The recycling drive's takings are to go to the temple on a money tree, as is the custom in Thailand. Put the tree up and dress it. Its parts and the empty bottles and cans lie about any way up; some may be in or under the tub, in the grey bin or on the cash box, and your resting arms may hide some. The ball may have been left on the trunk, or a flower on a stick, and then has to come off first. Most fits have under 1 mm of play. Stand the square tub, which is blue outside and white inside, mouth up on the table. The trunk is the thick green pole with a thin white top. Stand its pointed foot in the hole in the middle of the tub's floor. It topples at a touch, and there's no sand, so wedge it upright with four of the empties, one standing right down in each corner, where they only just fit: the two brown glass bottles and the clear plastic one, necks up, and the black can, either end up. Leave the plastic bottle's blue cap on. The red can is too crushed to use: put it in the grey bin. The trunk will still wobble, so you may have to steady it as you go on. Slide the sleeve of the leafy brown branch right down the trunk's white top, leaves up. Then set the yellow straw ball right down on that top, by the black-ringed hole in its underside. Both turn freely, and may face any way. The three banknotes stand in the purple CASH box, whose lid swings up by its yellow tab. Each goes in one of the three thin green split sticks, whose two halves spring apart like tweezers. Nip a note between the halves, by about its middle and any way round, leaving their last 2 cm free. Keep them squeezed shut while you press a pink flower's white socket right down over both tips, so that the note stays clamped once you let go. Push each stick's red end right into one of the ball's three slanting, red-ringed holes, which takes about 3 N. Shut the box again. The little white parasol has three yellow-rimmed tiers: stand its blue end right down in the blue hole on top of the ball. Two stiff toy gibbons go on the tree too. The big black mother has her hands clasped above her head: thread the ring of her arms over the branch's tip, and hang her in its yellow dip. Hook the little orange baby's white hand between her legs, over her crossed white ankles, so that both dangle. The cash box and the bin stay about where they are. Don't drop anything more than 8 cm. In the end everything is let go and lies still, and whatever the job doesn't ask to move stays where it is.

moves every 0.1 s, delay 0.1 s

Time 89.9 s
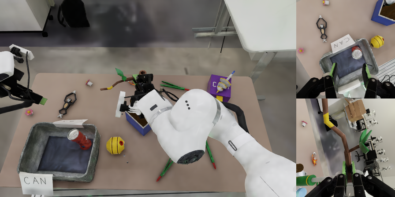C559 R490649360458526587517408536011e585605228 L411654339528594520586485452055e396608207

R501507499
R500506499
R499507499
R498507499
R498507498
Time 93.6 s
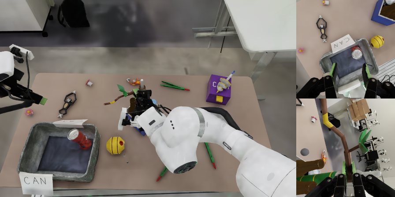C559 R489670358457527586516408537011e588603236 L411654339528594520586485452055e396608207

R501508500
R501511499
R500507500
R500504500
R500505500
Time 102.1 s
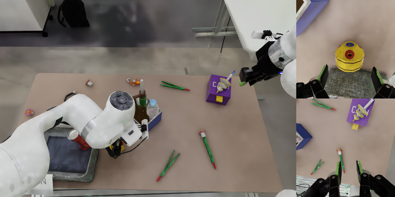C559 R589656363488597519599510509035e635609237 L468718325484599499507500400088e409602242

R506508533499517498500
R505504520499510499500
R504506520500510498500
R506509524500514499500
R506510522500511498500
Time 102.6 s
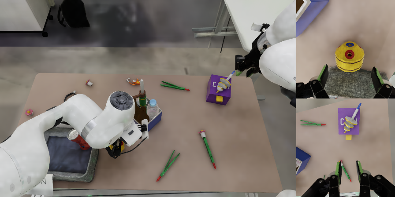C559 R591661374496598519599507486035e625604246 L468718325484599499507500400088e409602242

R503512523500510498500
R504513522501513499500
R507513521501511499500
R504518521501511498500
R503519521501513498500
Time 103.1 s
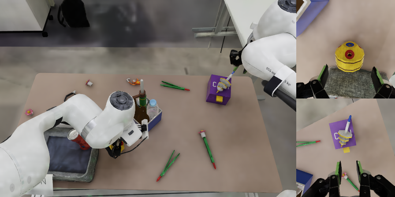C559 R593670386505598519593503463035e613603256 L468718325484599499507500400088e409602242

R505520520501511498500
R504523520502511499500
R503523518502512499500
R505525517502511498500
R502515512501506499500
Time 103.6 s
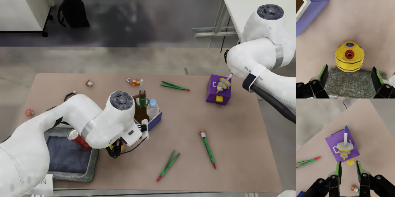C559 R595684395513597519583500443035e604603264 L468718325484599499507500400088e409602242

R501510508501504500500
R503508506501505501500
R503514507502505499500
R500513508502504499500
R500508505501503500500
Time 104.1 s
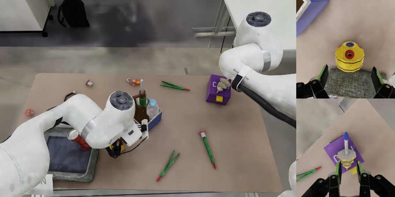C559 R595691398516597520578500437035e598605269 L468718325484599499507500400088e409602242

R502504504501503500500
R501504504
R500505504501502500500
R501505504501503500500
R501504504
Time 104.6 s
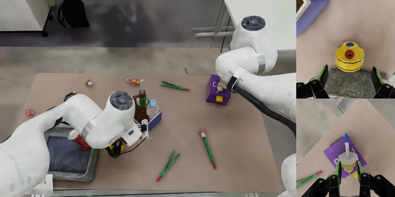C559 R596695400517597519574500433035e596606270 L468718325484599499507500400088e409602242

R501502503
R500499502
R500497502
R500497502
R501497501
R501498501
hold
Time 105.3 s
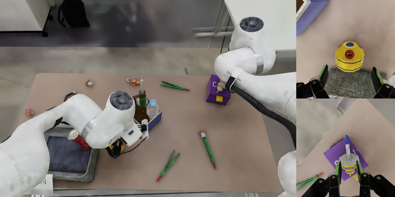C559 R596696400518596520574500433035e595606271 L468718325484599499507500400088e409602242

hold
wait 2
R501507502 L498508500
R503515503 L497516501
R505525505 L497525501
R505527506 L497528502
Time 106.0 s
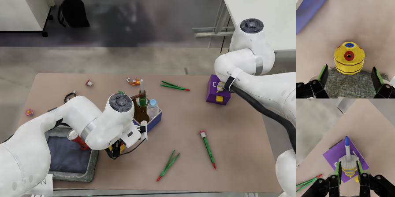C559 R597701401517596520574500433035e594607273 L467723325483599498507500400088e410603244

R503523506 L497525501
R503518505 L498520501
R502513503 L499514501
R502511502 L499511501
R500506502500500500465 L499507501500500500460
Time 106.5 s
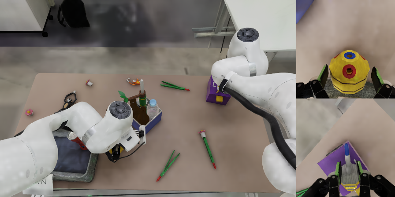C559 R599709403517596520574500433035e590609277 L465732325484599499507500400088e411603249

R500503502500501500465 L500504501500500500460
R500501501500500500468 L501501501500500500460
R500501500500500500478 L501501501500500500460
R500501500500500500486 L501501501500500500460
R500501500500500500490 L501501501500500500460
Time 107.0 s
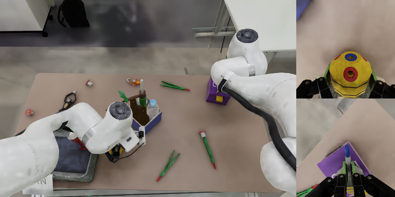C559 R599710404517596520574500433010e590609278 L465734325483599499507500400073e411603249

R500501500500500500490 L501501501500500500460
R500501500500500500490
L501487499
L501473498
L501461492
L501461487499500499490
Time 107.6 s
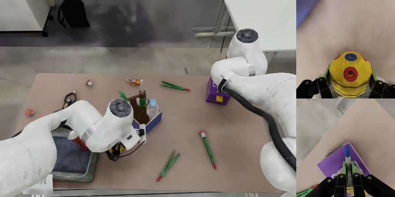C559 R599710404517596520574500433010e590609278 L466725325483599499507500400073e410603245

L502469486
L502470486498499498490
L503468484
L503466481498499498490
L502478487
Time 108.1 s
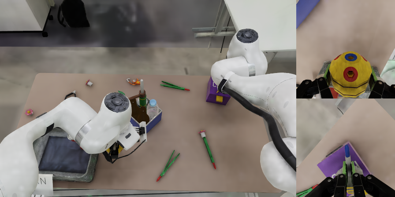C559 R599710404517596520574501433010e590609278 L467710318485599497508499400073e406602233

L502479488499500498490
L503475486499500498490
L504464480499499497490
L501474485
L502479487499500498490
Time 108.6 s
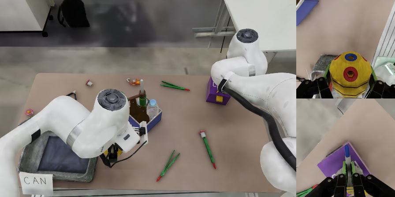C559 R599710404517596520574501433010e590609278 L469695310489599497510498401073e402603223

L504477486498500498490
L505465481499500497490
L502474486
L503479487499499498490
L505476486498499497490
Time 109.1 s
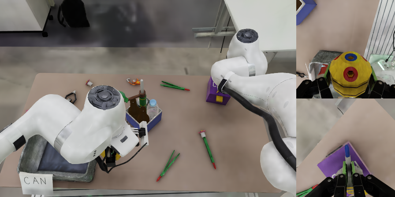C559 R599710404517596520574501433010e590609278 L470684305492600495511496401073e398605217

L506464482499500496490
L502474486
L503479487499500498490
L506476487498499497490
L507464483499500496490
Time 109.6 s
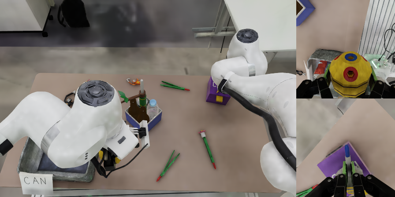C559 R599710404517596520574501433010e590609278 L473672299496600494511495401073e396606214

L503474486
L504479488499500497490
L507476488498500495490
L508464485498501494490
L503474487499501497490
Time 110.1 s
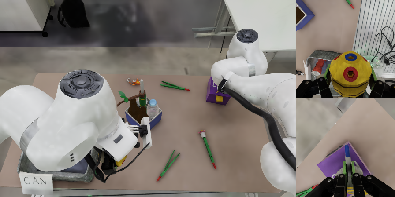C559 R599710404517596520574501433010e590609278 L476655292504600493511493401073e394606212

L505477489499501496490
L508474490499502494490
L510463488499502492490
L504476490499502496490
L507478493499503494490
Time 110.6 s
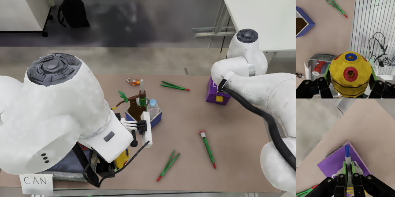C559 R599710404517596520574501433010e590609278 L480643289512599493508492401073e392607212

L511474494499504492490
L512464494498504490490
L511467498497507489490
L516469503497509486490
L511479503498506489490
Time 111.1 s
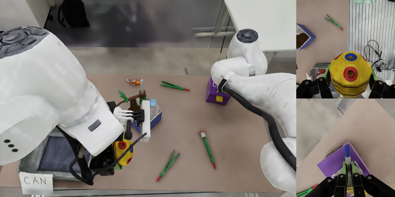C559 R599710404517596520574501433010e590609278 L486627288530595488497488401073e391606215

L509484506498507489490
L512485510497510487490
L513486520495511483490
L512491524496512484490
L512496524496512484490
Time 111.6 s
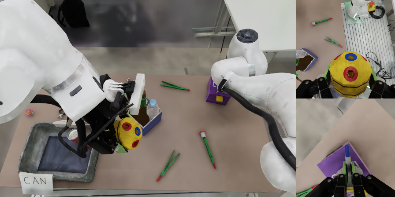C559 R599710404517596520574501433010e590609278 L492621297549584477478486403073e392604224

L510498525495512485490
L509501529495512485490
L508502531495512485490
L505500517497507490490
L504501517496506491490
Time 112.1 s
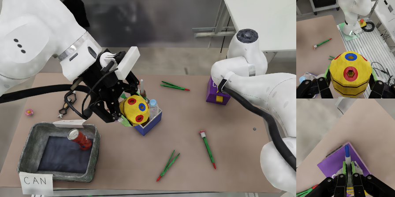C559 R599710404517596520574501433010e590609278 L496624313562568460458486410073e396602238

L505501520497508488490
L503503524496508489490
L503507526496508490490
L504501522496508489490
L502503524495507489490
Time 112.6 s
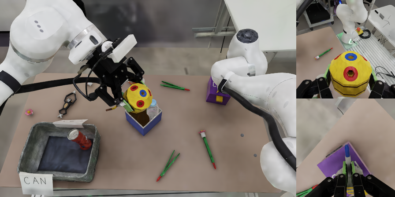C559 R599710404517596520574501433010e590609278 L498627324567554449445489417073e403603252

L502508528496507490490
L504505526496507489490
L502504527495507489490
L500508530495507489490
L502506530496507489490
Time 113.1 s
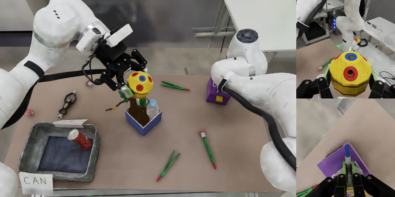C559 R599710404517596520574501433010e590609278 L499634339568536437435493425073e412610271

L502505529496506489490
L500502518497504493490
L500500514498503494490
L500497511499503494490
L499501515498503494490
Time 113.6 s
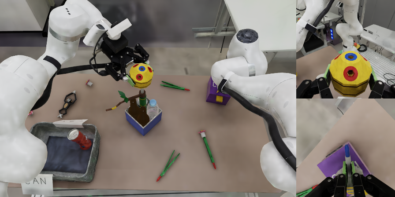C559 R599710404517596520574501433010e590609278 L499637350568525431429497429073e416620287

L499503514498503495490
L500497509499502496490
L500495506500502497490
L500497505499502497490
L500497506499502496490
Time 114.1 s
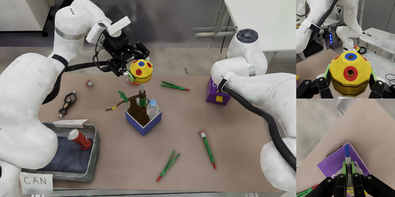C559 R599710404517596520574501433010e590609278 L499640355566519428427498432073e417627295

L500497506499501496490
L498497506499501497490
L499496502
L500494500
L500494499
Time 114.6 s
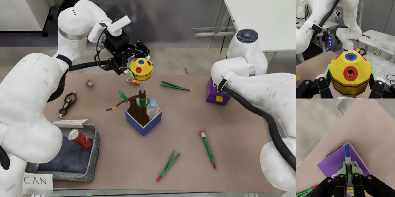C559 R599710404517596520574501433010e590609278 L499642358566516427426499433073e418631298

L499494499
L499495499
L499495499
L499496499
L499498499
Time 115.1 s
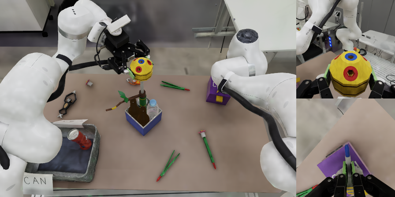C559 R599710404517596520574501433010e590609278 L499640358566516427426500433073e418631298

hold
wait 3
L500506501
L501513502500500498490
L501515502
L501512501
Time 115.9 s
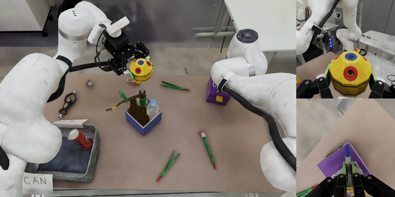C559 R599710404517596520574501433010e590609278 L499644358566514427426501433073e417631298

L500507501
L500507500
L500508500
L501508500
L502507499
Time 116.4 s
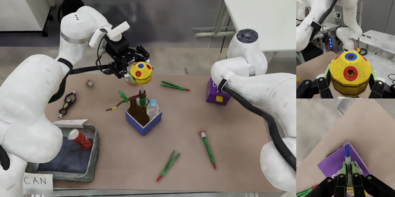C559 R599710404517596520574501433010e590609278 L499647358566514427426501433073e418631299

L502507499
L501508499
L501507499
L501504499
hold
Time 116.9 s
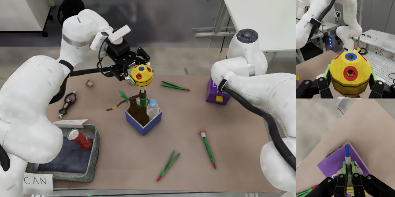C559 R599710404517596520574501433010e590609278 L500650358566514426426501433073e418631298

hold
hold
hold
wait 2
L500503500500500501490
L500506500500500502490
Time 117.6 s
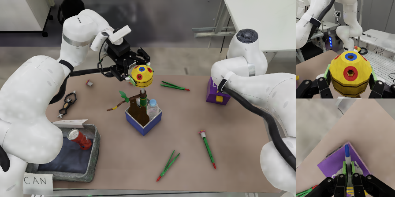C559 R599710404517596520574501433010e590609278 L500650358566515427426501433073e418631298

L500507500
L500507500
L500507500
L500507500
L500504500
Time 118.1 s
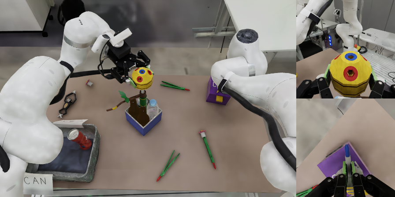C559 R599710404517596520574501433010e590609278 L500653357566515427426500433073e418631298

L500504501
L500504501
L500504501
L500504501
L500504501
L500504501
L500504501
L500504501
L500504501
L500504501
L500504501
L500504501
R499487499 L500502501501500500516
R498473499 L500500501501500500516
R495459498498501502491 L500500501500500501516
R495456496496501504491 L499499500500500500510
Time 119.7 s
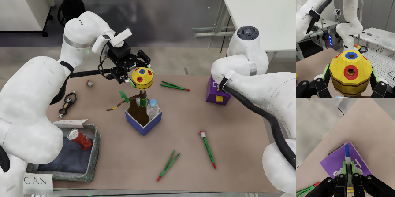C559 R597702403516597519574501433010e591608277 L500654358566516427426500433087e418631298

R495465497496500504491 L500497499
R492467497495500505491 L500497499
R489466495494500506491 L500497499
R487460495494500508491 L500497499
R494474498497500504491 L499498500
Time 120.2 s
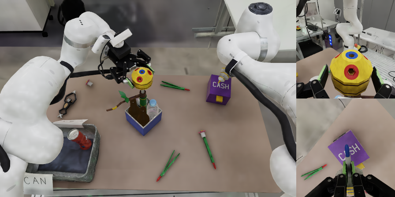C559 R593687401508599511573502432010e593607275 L500654358566516427426500433088e418631298

R493477497496500504491 L495495505
R488474495495500506491 L490491511
R483461494493500508491 L487489515
R492471496496500505491 L492494509
R491477496495500505491 L493493510
